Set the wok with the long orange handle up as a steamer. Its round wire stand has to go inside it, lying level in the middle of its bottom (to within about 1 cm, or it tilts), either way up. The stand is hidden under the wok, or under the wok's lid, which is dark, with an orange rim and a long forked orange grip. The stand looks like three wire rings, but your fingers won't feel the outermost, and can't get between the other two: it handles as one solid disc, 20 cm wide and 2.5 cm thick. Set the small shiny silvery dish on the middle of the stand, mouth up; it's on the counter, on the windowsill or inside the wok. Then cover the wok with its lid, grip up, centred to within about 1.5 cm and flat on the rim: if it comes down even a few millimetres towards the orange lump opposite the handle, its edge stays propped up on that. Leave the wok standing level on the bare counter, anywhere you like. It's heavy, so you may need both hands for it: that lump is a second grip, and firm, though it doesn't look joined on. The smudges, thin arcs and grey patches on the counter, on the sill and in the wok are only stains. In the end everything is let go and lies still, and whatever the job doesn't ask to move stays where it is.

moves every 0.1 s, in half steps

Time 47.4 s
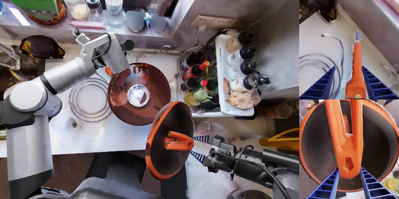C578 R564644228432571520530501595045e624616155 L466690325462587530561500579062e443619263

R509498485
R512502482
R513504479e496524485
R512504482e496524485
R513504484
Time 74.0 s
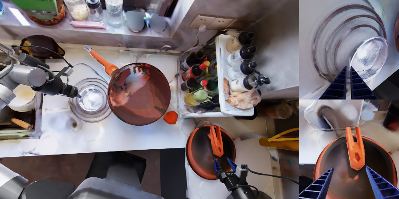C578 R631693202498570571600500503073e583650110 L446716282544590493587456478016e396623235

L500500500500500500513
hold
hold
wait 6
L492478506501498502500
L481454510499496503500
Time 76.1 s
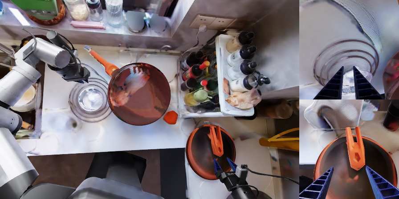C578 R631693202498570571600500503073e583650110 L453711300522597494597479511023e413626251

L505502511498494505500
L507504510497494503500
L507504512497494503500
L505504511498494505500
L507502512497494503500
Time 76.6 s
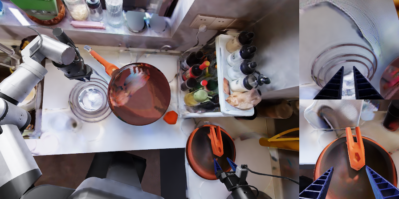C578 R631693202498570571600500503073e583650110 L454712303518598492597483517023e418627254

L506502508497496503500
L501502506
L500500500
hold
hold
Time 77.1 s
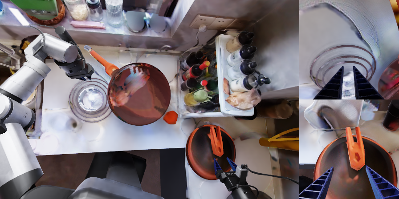C578 R631693202498570571600500503073e583650110 L455712304517598492597484518023e420628255

hold
hold
hold
L498500501500500500522
L498500501500500500522
L500500500500500500512
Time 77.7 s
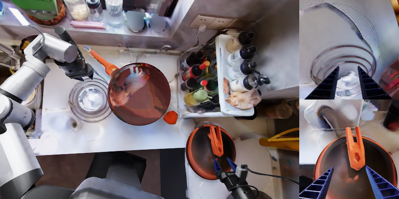C578 R631693202498570571600500503073e583650110 L455712304517598492597485518044e420628255

hold
hold
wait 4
L500518500
L498534501
L499530498
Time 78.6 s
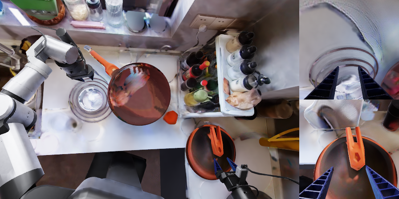C578 R631693202498570571600500503073e583650110 L455716304517598492597485518045e421629255

L500522500
L501522502
L500522500
L499512498
L500510500
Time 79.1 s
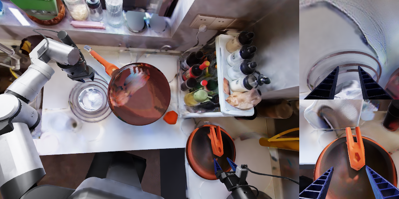C578 R631693202498570571600500503073e583650110 L455720304517598492597485518045e423632255

L500512500
L500516500
L500510500
L500510500
L502512499
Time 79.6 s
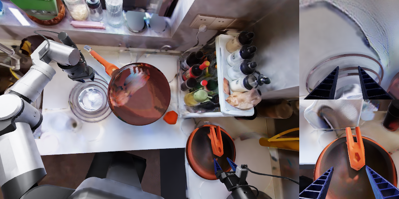C578 R631693202498570571600500503073e583650110 L454723304517598492597485518045e424633255

L502508499
hold
hold
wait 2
L502502495
L503500488
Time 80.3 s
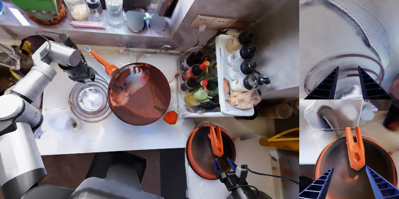C578 R631693202498570571600500503073e583650110 L455723303517598492597485518045e423633254

L501500482
L503500481
L506500478
L505500472
L507500465
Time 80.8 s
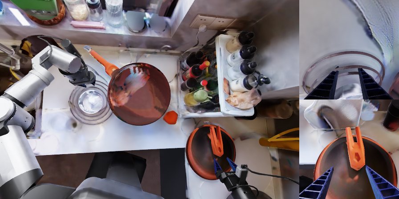C578 R631693202498570571600500503073e583650110 L456723298517598492597485519045e417632252

L507500460
L511500454
L511500450
L512498447
L510498448
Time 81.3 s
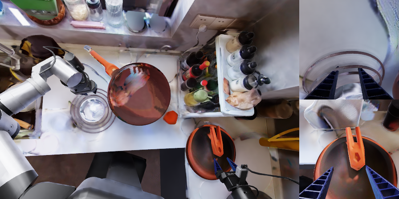C578 R631693202498570571600500503073e583650110 L458723286517598492597485519045e409630247

L509500446
L509502446
L509502446
L509500446
L509500446
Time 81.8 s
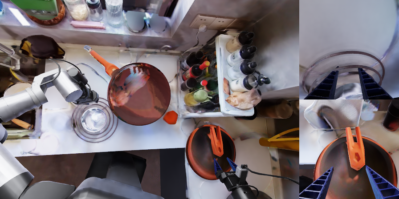C578 R631693202498570571600500503073e583650110 L461723273517598492597485519045e404628243

L509500450e484502483
L505500465e488506488
L506498473
L505498476
L506498478
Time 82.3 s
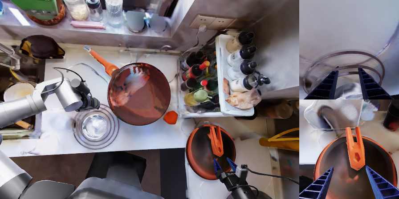C578 R631693202498570571600500503073e583650110 L462723265517598492597485518045e401627240

L502500484
L501500487
L500500485
L502500484
L502500488
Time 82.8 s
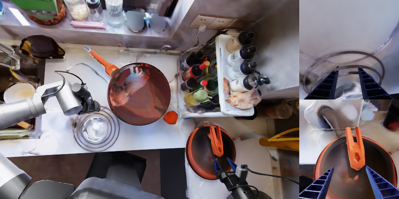C578 R631693202498570571600500503073e583650110 L463723262517598492597484518045e400627240

L502500488
L499500487
L500500489
L500500496
hold
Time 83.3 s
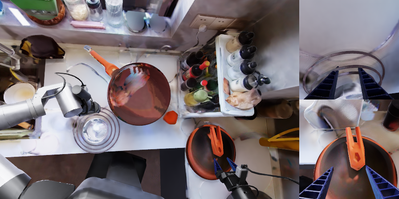C578 R631693202498570571600500503073e583650110 L463723260517598492597484518045e400626239

hold
L497476503
L498450510
L496438515501488502500
L491440508501478502500
L487460499500472504500
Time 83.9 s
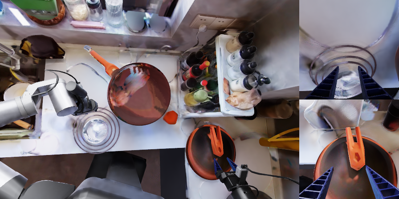C578 R631693202498570571600500503073e583650110 L461712261516598493594487530045e398618238

L488478492500466504500
L486486488498466505500
L485488489498466505500
L486488488498464505500
L486488487498466505500
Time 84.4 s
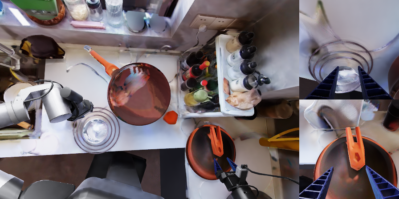C578 R631693202498570571600500503073e583650110 L457708258513599495579492560045e395612235

L486488488497466503500
L485488489495466504500
L485488489495466504500
L486490488497466503500
L482492484494466502500
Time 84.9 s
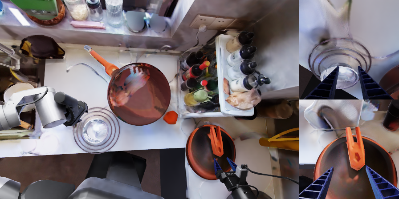C578 R631693202498570571600500503073e583650110 L454706255511599495556498583045e393605232

L480492483494466502500
L467496475497478503500
L462502468498492501500
L462506466
L469504474498496501500
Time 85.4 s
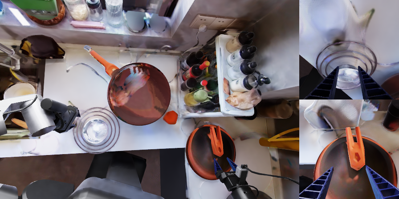C578 R631693202498570571600500503073e583650110 L446706249511599495543500590045e392595227

L482502484
L492510491
L496518495
L498518496
L497514499
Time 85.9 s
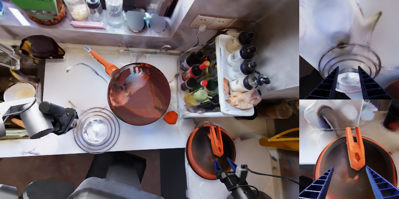C578 R631693202498570571600500503073e583650110 L444709247510599495543500590045e392595227

L497514499
L497514499
L499514498
L499512498
L500506500
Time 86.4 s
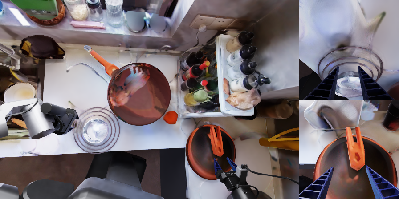C578 R631693202498570571600500503073e584650110 L443712246511599494543500590045e391598227

hold
hold
hold
R494500507501498502500e503500501
R475502528502492504500e512500508
R446504556504484509500e522500515
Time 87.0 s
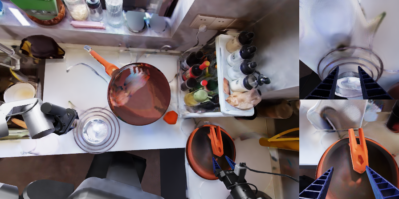C578 R627694205494570571600502507073e586650111 L443712247510599494543501590045e391598227

R414504578506476513500e532500523
R387504587504470515500e539500529
R362504585504466520500e545498535
R342506574503462523500e547496539
R330508555499460522500e549492542
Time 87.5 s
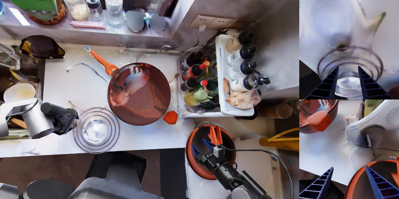C578 R594695225462564567592518535073e596649119 L443712247510599494543501590045e391598227

R324506532493462525500e549488544
R326506505489462526500e547484543
R335508479486464523500e544482542
R352508459483468522500e540478537
R370506445481472521500e535476535
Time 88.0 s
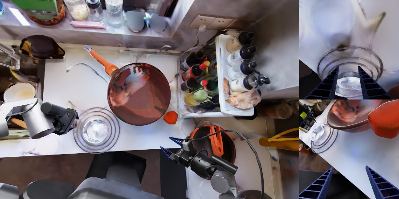C578 R552697222431558543571543556073e608644129 L443712247511599494543501590045e391598227

R393508437479478518500e531476532
R414506437480482513500e524478527
R436504442482486510500e520482522
R456500458488490507500e513486516
R474500474492494506500e508492509
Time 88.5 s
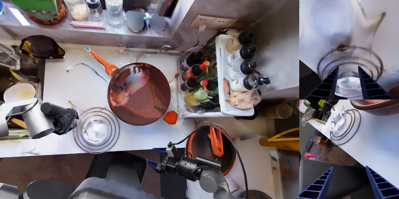C578 R534699209421556524559558557073e613639135 L443712247511599494543501590045e391598227

R490500491e502498506
hold
hold
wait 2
R496500502e499504503
R490504507498498501500e497518512
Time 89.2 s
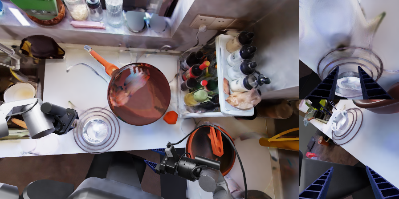C578 R533699208420556523558559556073e613641137 L443712247511599494543501590045e391598227

R478510514498494501500e490536528
R466516521496490502500e484552544
R452518525494488501500e479562563
R438518529493482499500e472566582
R426518525493476494500e463566603
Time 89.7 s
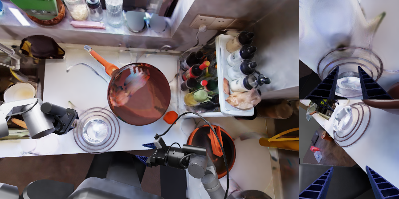C578 R521703214419557510551562560073e607654152 L443712247511599494543501590045e391598227

R419520524493472490500e453558618
R415520519493468483500e443546631
R418520516496466476500e432530642
R425518513500464470500e424510642
R436520512505464461500e416494638
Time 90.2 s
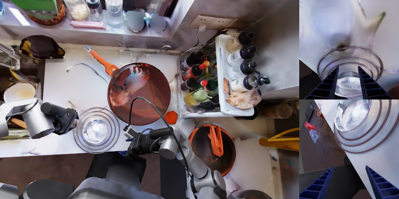C578 R500709218434573486545554571073e590663185 L443712247511599494543501590045e391598227

R451518512510466457500e411478627
R465514515513470455500e410468610
R480512519518474455500e414462589
R490508522521480458500e421460571
R494502522520486465500e435464552
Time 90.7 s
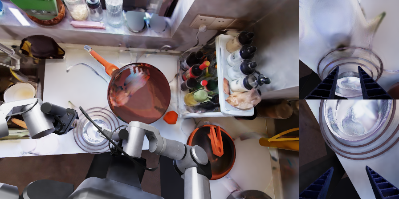C578 R493712223471595487543526587073e570655210 L443712247511599494543501590045e391598227

R497500519515490474500e450472535
R501500513511494485500e471482519
R502500506506498493500e490494507
hold
hold
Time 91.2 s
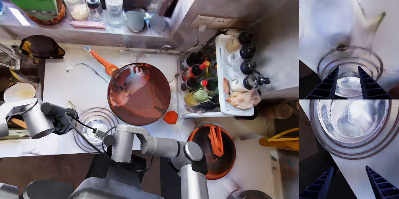C578 R493712225480598492542516590073e563652214 L443712247511599494543501590045e391598227

hold
hold
R500512500500500500471 L499512498
R502524499500500500471 L499524498
R502530495498500501483e512486508 L499530494
R503520497e514472518 L498518494
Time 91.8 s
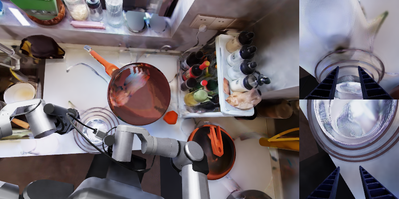C578 R493716224480598491541517590045e565651214 L444716247511599495543500590045e391602228

R506518504 L498518494
R501524502 L497526497
R500522500 L498522494
R499518498e503488507 L496518495
R500520500e504486509 L496520495
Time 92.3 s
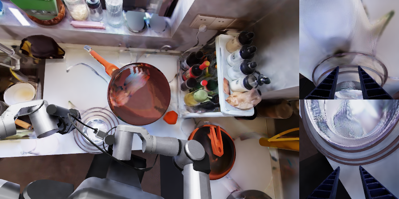C578 R493721224480598491541517590044e565649216 L444721247511599495543500590045e391607229

R506518504 L496518495
R503514501 L498516496
R495508504 L506510493
R491504504 L512504488
R492502501 L520500485
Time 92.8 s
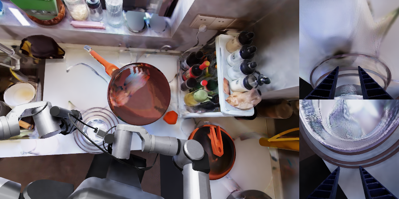C578 R493723225480598491541516590044e565648216 L445723246510599495542500591045e391610229

R496500502e500484511 L519500488
Re503482512 L518500490
R504500505 L518500490
L512500493
L513498490
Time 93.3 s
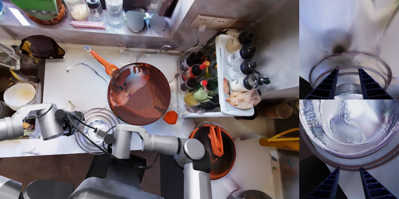C578 R493723224481598491541516590044e565646217 L448723244509599495542500591045e391613230

R499498503 L517498488
R497496503 L520498487
R496496502e499484509 L522498486
R493496503e500482511 L522498486
R492496506 L524498485
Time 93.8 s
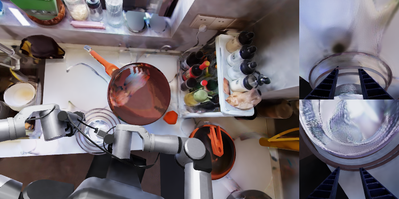C578 R494723224482598491541516590044e565645218 L449723244508600496542501591045e391614230

R490494507 L524498485
R489494505 L526498485498502494500
R487494506 L527496482498502494500
R487494506 L529496481497502493500
R485494506 L531496480497502493500
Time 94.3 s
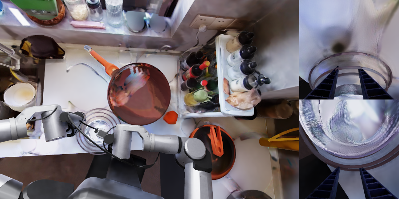C578 R494723224482598490541516590044e565644219 L449723244507600496542500591045e391615230

R486492508e498482510 L533496480497502493500
R484492509e496480511 L534496479497500493500
R481492510502500506500 L534496479497500493500
R478492509503502507500 L536496478496502491500
R477492508503502507500 L538496477496502491500
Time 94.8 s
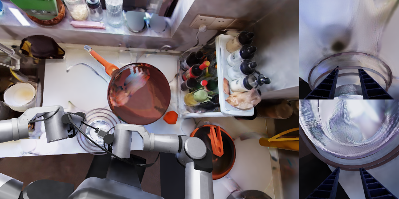C578 R495723224484598490542516589044e565642220 L450724244506600497542500591045e392616231

R475492508503500507500 L538496477496502491500
R476492510503500507500 L537494475495502489500
R476490510503500507500 L537494475495502489500
R476490510503500507500 L537494475495502489500
R476492510503502507500 L537494475495502489500
R476492510503502507500 L535494476495502489500
R476490510503500507500 L535494476495502489500
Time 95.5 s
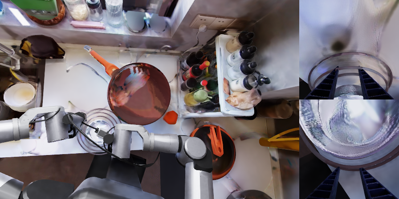C578 R495723224484598490542516590044e564642220 L450724244505600498542500591045e392616231

R476490510503500507500 L535496476495502489500
R476490510503502507500 L535494476495502489500
R476470510503502507500 L535474476495502489500
R476450510504500509500 L537454475495502489500
R475436513504500509500 L535444481495502489500
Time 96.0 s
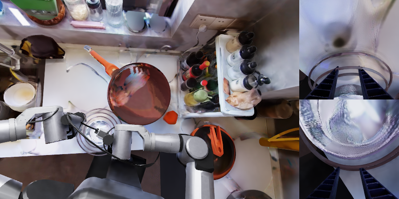C578 R495718223485598489541516590044e565640221 L451718243506600497541500591045e392612231

R473434514504502509500 L533442481495502489500
R474436515504502509500 L533442481496502491500
R475436513504502509500 L535442481496504491500
R473436514504502509500e500456515 L533442481496504491500
R471436514505500511500e498452516 L531444480496502491500
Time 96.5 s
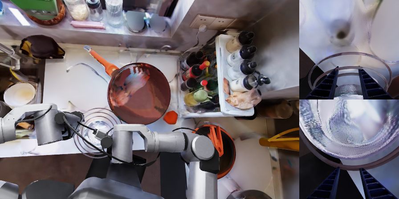C578 R496705223485598489542516589044e566633224 L451705243506600496542501591045e392600229

R472436516507500510500 L532444482496502491500
R472434516504502509500 L532444482498502490500
R475434517504502509500 L533446481498502490500
R475436517505502511500 L534446483496502491500
R478436520507502510500 L538446486496502491500
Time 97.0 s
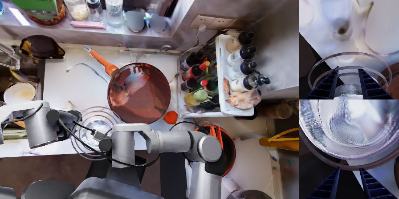C578 R497692224485598489541516590044e566625226 L452692244506600497542500591045e393588226

R480436524505502511500e506446508 L538448488496502491500
R487442532505502511500e513444505 L544454496496502491500
R489450541507502510500 L548460506496502491500
R491464539505504511500 L550474505496502491500
R492474536505504511500 L551486502496502491500
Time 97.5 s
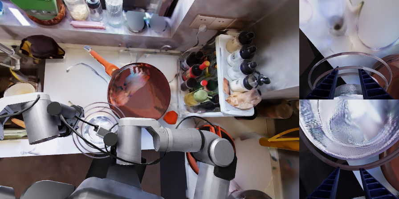C578 R501683229486598489541516590044e570616226 L457683249506600497541500591045e394589227

R492478536505504511500 L550490500496502491500
R486480532505504511500e511478500 L545492498496502491500
R486484532505504511500e511478500 L545494498495504489500
R487488536507502510500 L544496501496502491500
R487488536505502511500 L546498502496502491500e511554530
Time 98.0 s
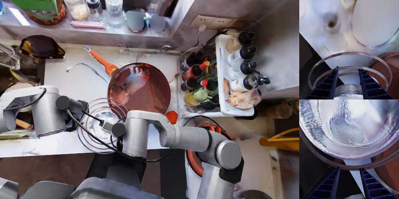C578 R506682233486598489541516590044e573614226 L461682253506600498541500591045e395599234

R486488532505504511500 L545498498494504492500e509548527
R487490532505504511500 L547498497493504490500
R488490533505502511500 L548500499495502489500
R491490534505502511500 L548500501496502491500
R486490532505504511500 L545500498496504491500
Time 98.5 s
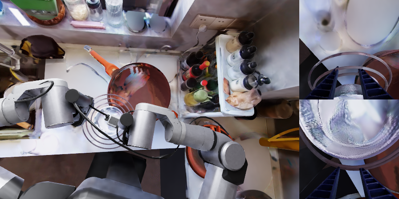C578 R511683238486598489541516590044e576614225 L466682258506600497541500591046e398608240

R486490532505504511500 L545500498496504491500
R488490533507502510500 L548500499494504492500
R491490534507504510500e510486498 L548500501493504490500
R485490530505504511500e508486499 L545500498495504489500
R483490531505504511500 L543500499496504491500
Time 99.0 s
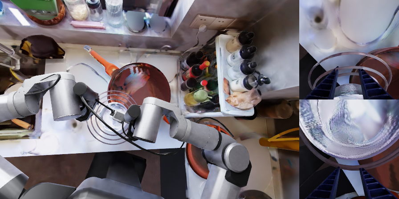C578 R515683242486598489542517589044e579613224 L471683263507600497541500591046e402613244

R486490532507504512500 L544500501495506493500
R486490534507504512500 L546500502495506493500
R483492531505502511500 L543500499496506491500
R483492531505504511500 L543500499496506491500
R487492530505506511500 L548500499494506492500
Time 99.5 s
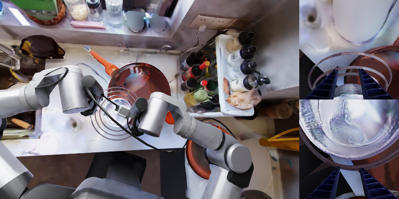C578 R519684247485598489543517589044e581613223 L475684268506600497543500590046e408617249

R490492533507506510500 L548500501494506492500
R485490530507504510500 L545500498496506491500
R484490529507504510500 L545500498496506491500
R485492530505504511500 L546500500496508491500
R488492533505504511500 L546500502496508491500
